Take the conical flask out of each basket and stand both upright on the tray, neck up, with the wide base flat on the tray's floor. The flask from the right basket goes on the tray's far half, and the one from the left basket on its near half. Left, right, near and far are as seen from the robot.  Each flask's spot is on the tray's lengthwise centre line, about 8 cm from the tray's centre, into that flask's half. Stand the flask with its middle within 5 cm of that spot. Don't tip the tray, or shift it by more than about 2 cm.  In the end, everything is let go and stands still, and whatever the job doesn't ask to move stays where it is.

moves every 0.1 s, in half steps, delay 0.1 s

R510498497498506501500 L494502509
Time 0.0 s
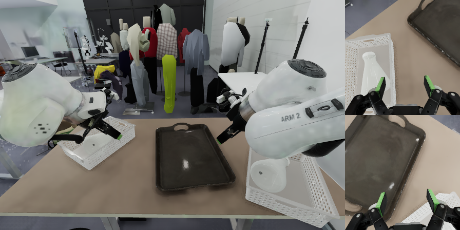C528 R548592372481584551581484556082e594489242 L437588378521582552582514444081e385489249

R522496493497510502500 L488502517497498500500
R545492486492520503500 L478504534493494500500
R558490481488530504500 L475504544488492501500
R564492479486534505500 L473504550487492502500
R560494480486536505500 L472504549485490504500
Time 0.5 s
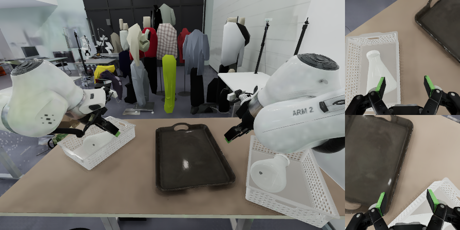C528 R558591370487587549590490541082e594490237 L432589385519586548584512447081e386489254

R557498482486536505500 L474504545485490504500
R555496484486536505500 L475502544485490504500
R552496486486536505500 L476504541484488502500
R551498484486536505500 L476504541484488502500
R546500485486536505500 L479502538487490502500
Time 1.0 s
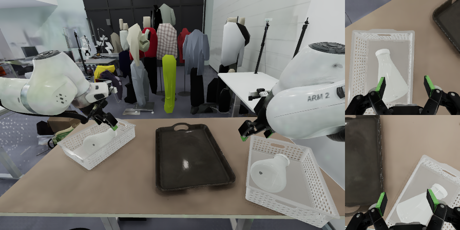C528 R573590366497592540600499510082e591491231 L424591396512592538589507455081e389490266

R544502485488536507500 L479502536487490502500
R542502486486534508500 L481502532484488502500
R540500487485534506500 L481500532484488502500
R537500490485536506500 L484500532485490504500
R532502493486536505500 L483502528485490504500
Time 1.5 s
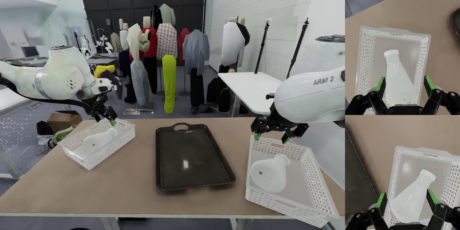C528 R584591362502596528597505476082e588491232 L419592404507596526593503464081e392492277

R528504491486536505500 L484502525484488502500
R528502491486536505500 L486500525484488502500
R525502494485534506500 L490500523484490502500
R521502494488532507500 L492500519487490502500
R512502499492520503500 L494500512491494502500
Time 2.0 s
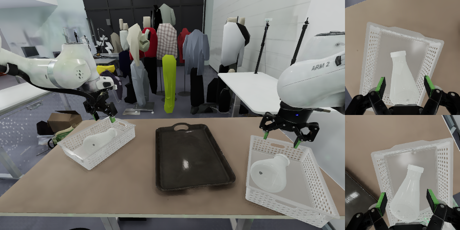C528 R592592359504599514584505446082e586490236 L415593409503599513596501473081e394495287

R508500497492520503500 L494498509493494500500
R509502496491526504500 L494498509491492502500
R513500498491522504500 L496498511491492502500
R512500499491524504500 L496500511490494503500
R509500496488530507500 L494500509488492501500
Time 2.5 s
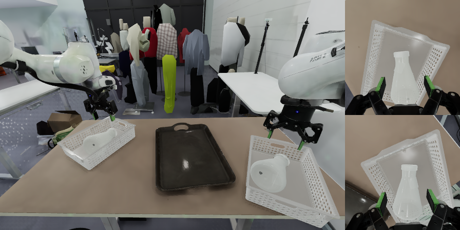C528 R595592358502600506570503429082e586490241 L413593412501600505598500479081e395498293

R509500498489524506500 L496498511491494502500
R507500502492514503500 L497498510496496501500
R500500500497506500500
hold
hold
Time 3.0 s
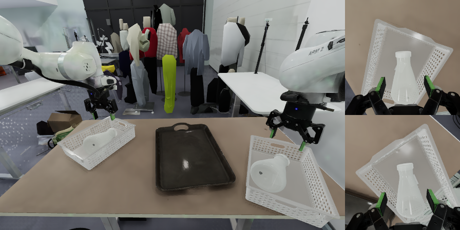C528 R596593358500600500559500419082e587489245 L412593413500600500599500483081e396501298

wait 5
R502514499500500503500 L501516502497500500500
R503528500496500505500 L501530504496500501500
R504548502493498510500 L500548507488500501500
R504556505491496514500 L500550507484500502500
R501552504490496517500 L501548504480500503500
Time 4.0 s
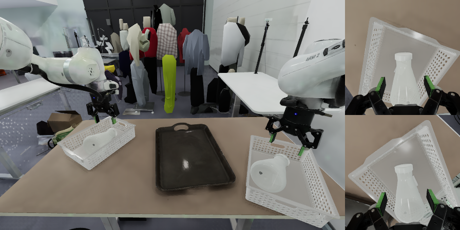C528 R597599357496600496560499420082e588489250 L412600413499600494599500483081e397504303

R498546504489496518500 L501544504480500503500
R497540502489494518500 L500540500480500503500
R497540500488494517500 L498536501481500502500
R496534501491496514500 L499532498483500500500
R494528499491498512500 L500526497487500500500
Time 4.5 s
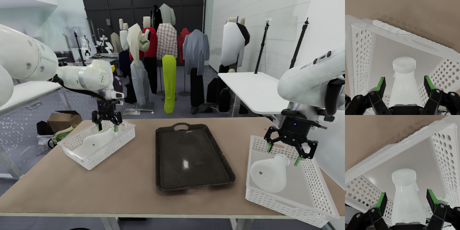C528 R597611357482597485563500422082e593490263 L412612413495597476599501483081e399514315

R496516501496498508500 L502516499493500500500
R498514501 L502512499
R497514500 L502510499
R497520500 L499516498
R496520501 L499516498
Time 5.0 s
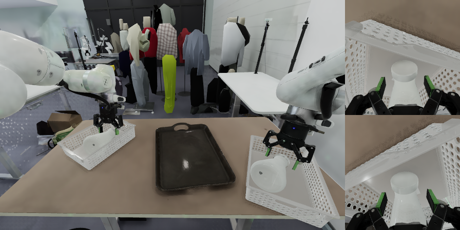C528 R597615356478596481564500423082e594490267 L412616413495596471599500483081e400519318

R494516502 L500516497
R496512501 L500510497
R498510501 L502508499
R498510501 L500508500
R498508501 L500506500
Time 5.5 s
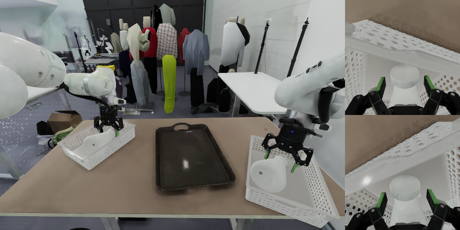C528 R596618356478596481564500423082e594491269 L412619412495596471599500483081e400519319

R498506501 L500504500
R497502502
R497502502
hold
hold
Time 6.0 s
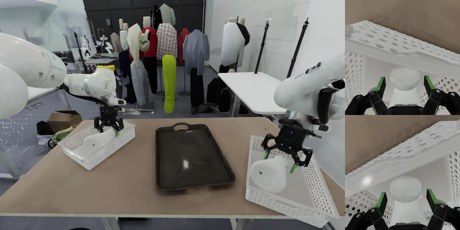C528 R596619356478596482564500423082e594491269 L412620412495596472599500483082e400519319

hold
hold
hold
R500500500498500501460 L500500500497500500460
R500500500498500501460 L500500500497500500460
R500500500498500501460 L500500500500500500460
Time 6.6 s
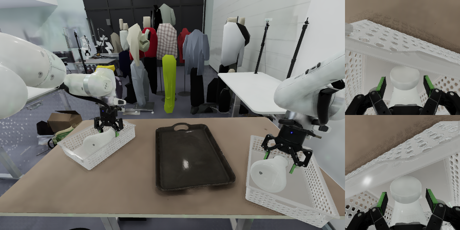C528 R596619356477596482564500423075e594491269 L412619412495596471599500483075e400519319

R500498500500500500460 L501500502500500500460
R500498500500500500460 L502500499500500500460
R500498500500500500460 L500500500500500500460
R500498500500500500460 L500500500500500500460
R502500499500500500460 L500500500500500500460
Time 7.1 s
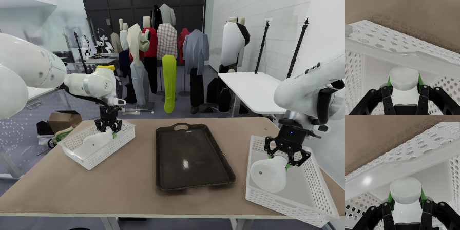C528 R596619357477596481564500423049e595491270 L412620412495596471599500483048e400519319

R502500499500500500460 L500500500500500500460
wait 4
R500490500 L498488501
R501478502 L500476503
R504452502 L499446506
R508436504 L499426506
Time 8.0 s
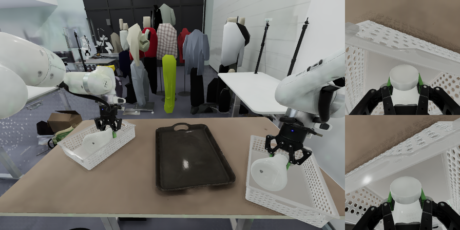C528 R596616357477596482564501423049e594490267 L412616413495596471599500483048e400519318

R511420504 L500410507502502499490
R508416504503498500490 L500408507502504496490
R500414510512490503490 L511408504506506491490
R494414512519482506490 L520408500509510486490
R476420518524480509490 L538418487514512482490
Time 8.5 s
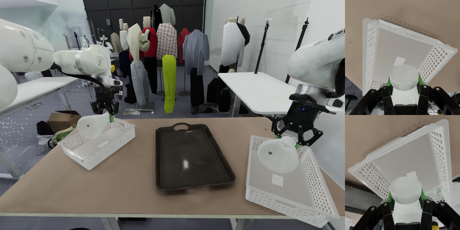C528 R597595359477596487568506427049e592489258 L414593415499597475598496480048e399514314

R464426525527478510490 L549426478517514480490
R454446529526480508490 L555450474516512481490
R453462530523482508490 L557468472515510484490
R459478526518486507490 L548482477510510487490
R455484526519486506490 L552488473512510486490
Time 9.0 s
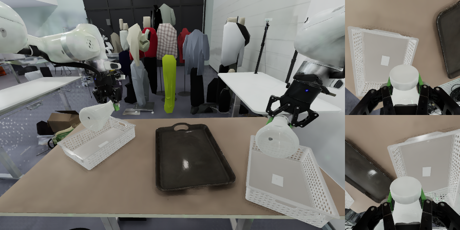C528 R587579365470595503579526444049e590489247 L427578410513598487593484467048e397503301

R446486531522484506490 L556490471514510485490
R446490528520486507490 L554496472513508488490
R449496528518486507490 L553498468510510487490
R447498530520484507490 L558500471514510485490
R446500528519486506490 L554502472512508486490
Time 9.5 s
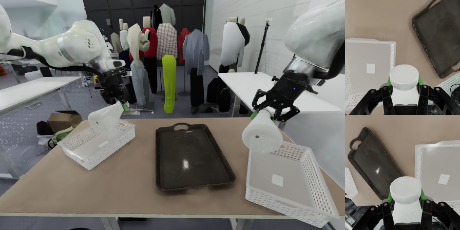C528 R574576372464592515584539462049e590489246 L441576403524597496587476457048e396497291

R449504528519486506490 L555502466512510486490
R448502531520484507490 L557500470514512485490
R452502529519486508490 L552500473512508486490
R450504527520486507490 L553502468512508486490
R447502530523482508490 L557498470514512485490
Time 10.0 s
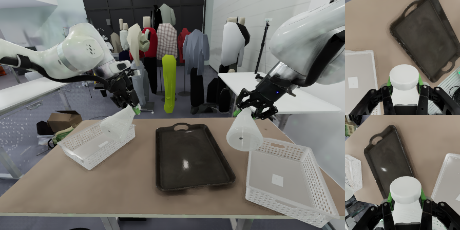C528 R561575379456586525585549483049e591489247 L456576396537593504579471447048e396493281

R452502526518486507490 L550500473512510486490
R456504528518486507490 L551500472512508486490
R453498530523482508490 L554500472515510484490
R456500525520486507490 L547502472512508486490
R456504525520486507490 L547502472512510486490
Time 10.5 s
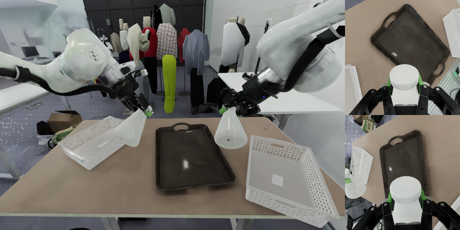C528 R548575385446577533583555506049e591489251 L471576389550586510570467436048e396492275

R453500528523482508490 L551498474515512484490
R461500524518488507490 L543498478512508486490
R462504526518486507490 L542500473512508486490
R455498526526480508490 L546496475515514484490
R441500532530476513490 L565500466519514478490
